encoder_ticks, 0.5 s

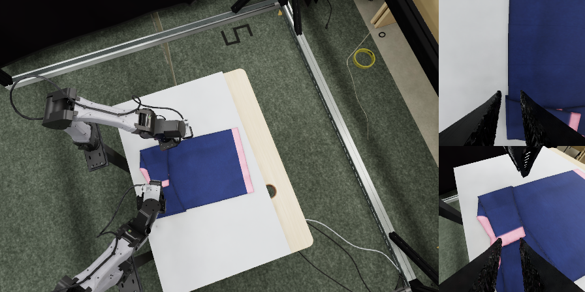R joints 38 70 21 5 -20 -16, 205 -19 64, 33 68 -66, 89 -45 -2, 31. L joints -20 96 61 -41 -4 -16, 322 144 57, 24 -2 -97, -7 -100 0, 32. Camera 383 -209 1218, 8 23 -97, 94 -33 0
2483,2842,2290,2101,1821,1864,31,1818,3139,2740,1580,2000,1861,32

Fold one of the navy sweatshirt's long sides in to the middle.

2490,2851,2282,2147,1827,1868,30,1818,3139,2740,1580,2000,1861,32
